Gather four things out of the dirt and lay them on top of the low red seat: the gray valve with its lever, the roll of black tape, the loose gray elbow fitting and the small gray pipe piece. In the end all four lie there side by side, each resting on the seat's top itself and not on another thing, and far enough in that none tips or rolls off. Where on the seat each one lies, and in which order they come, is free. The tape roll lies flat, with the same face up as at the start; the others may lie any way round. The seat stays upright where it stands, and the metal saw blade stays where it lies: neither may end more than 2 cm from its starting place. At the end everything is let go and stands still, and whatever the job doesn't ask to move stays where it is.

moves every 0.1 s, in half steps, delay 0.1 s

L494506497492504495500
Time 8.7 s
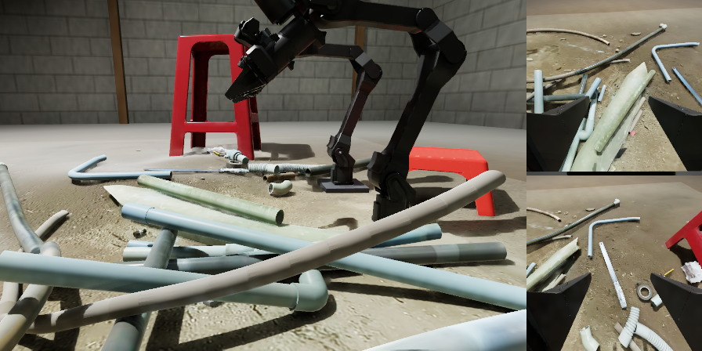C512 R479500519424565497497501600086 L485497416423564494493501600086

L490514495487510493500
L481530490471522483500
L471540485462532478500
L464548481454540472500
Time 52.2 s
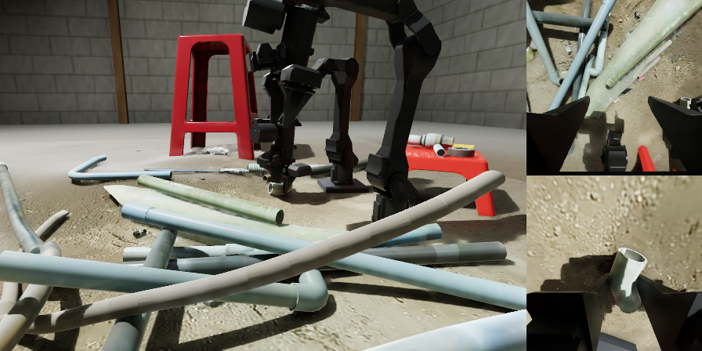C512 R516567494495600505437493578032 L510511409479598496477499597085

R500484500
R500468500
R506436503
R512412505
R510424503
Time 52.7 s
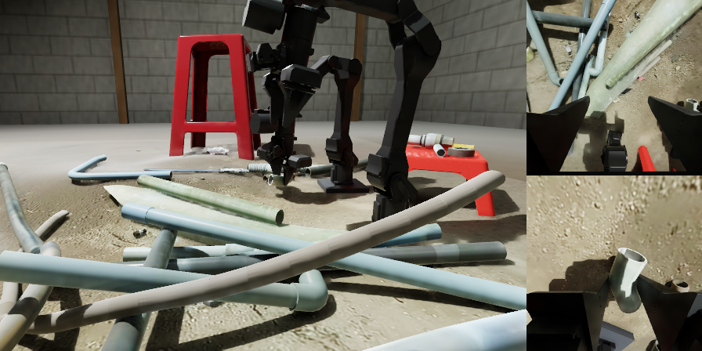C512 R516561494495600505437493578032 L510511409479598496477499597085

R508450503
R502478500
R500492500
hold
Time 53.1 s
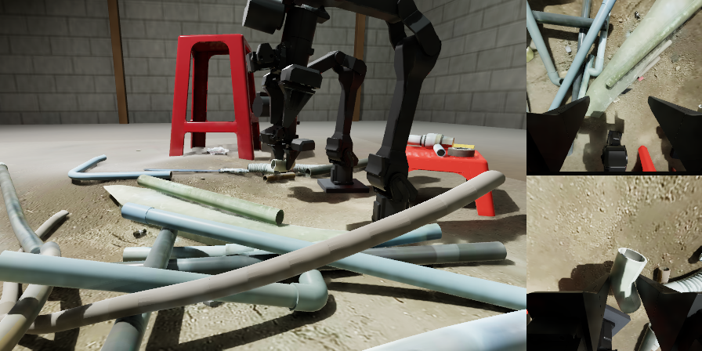C512 R518549495495600505437493578031 L510511409479598496477499597085

hold
R509492489500498502490
R516486475
R538466453496494502490
R560450435494490501490
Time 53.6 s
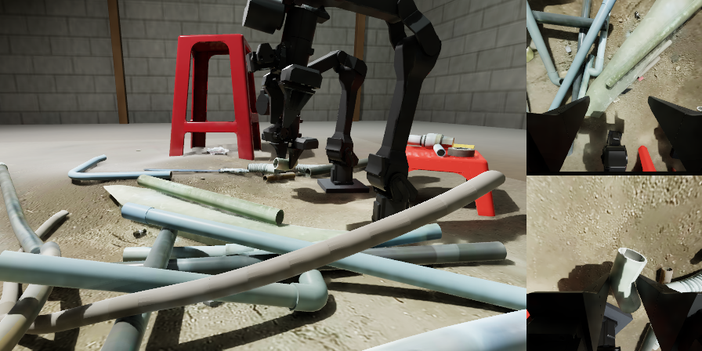C512 R520548492495600505436493577031 L510511409479598496477499597085

R579440431494488503490
R589436432492486501490
R598436443492486499490
R603434451492488499490
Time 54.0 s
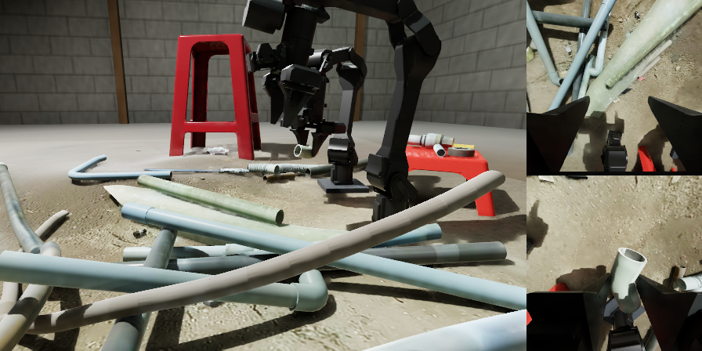C512 R537535478493600499429496570031 L510511409479598496477499597085

R608436464490488499490
R611434472490486497490
R616444482484484495490
R622452487481484492490
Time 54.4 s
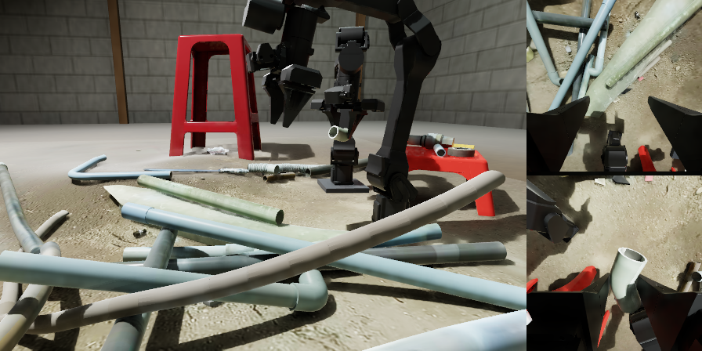C512 R558522470494599491422501563031 L510511409479598496477499597085

R627472492487484491490
R629486498495484489490
R630498510503484490490
R629506520509486493490
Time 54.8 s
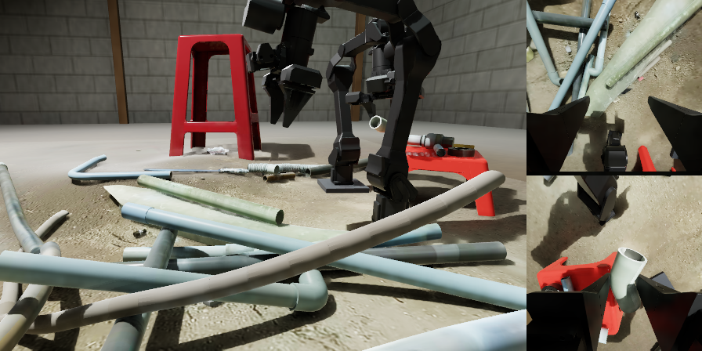C512 R584517469502599484416511553031 L510511409479598496477499597085

R612528528516488499490
R591546532520490506490
R548556520519494510490
R517554510517498510490
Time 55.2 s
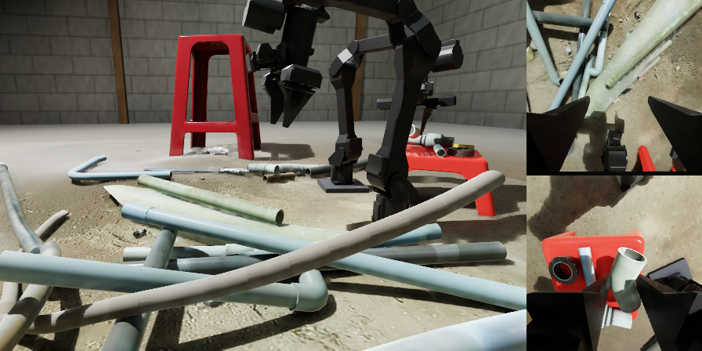C512 R605524474503600495412505547031 L510511409479598496477499597085

R500540500509500507490
R500528500
R500512500500500500520
R500502500500500500520
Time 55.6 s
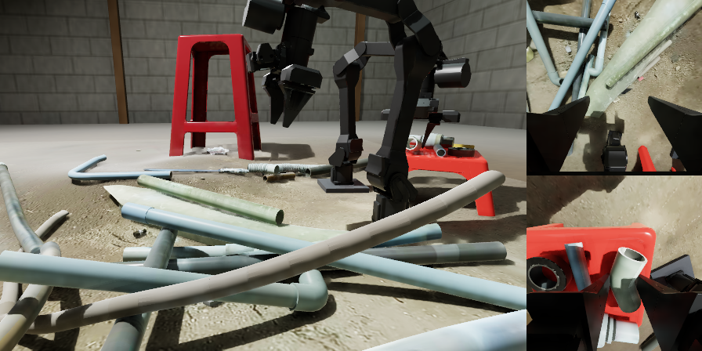C512 R606531475499600501412499547032 L510511409479598496477499597085

R500498500498500500519
hold
hold
hold
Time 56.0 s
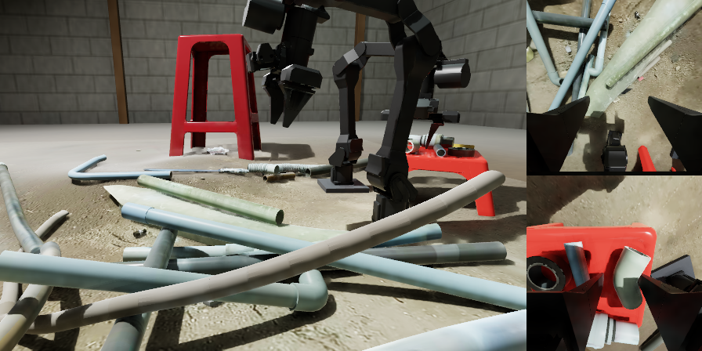C512 R606531475499600500412499547049 L510511409479598496477499597085

hold
R500484500496500496500
R500466500493500493500
R498426502479500484511
R493398507470500477511
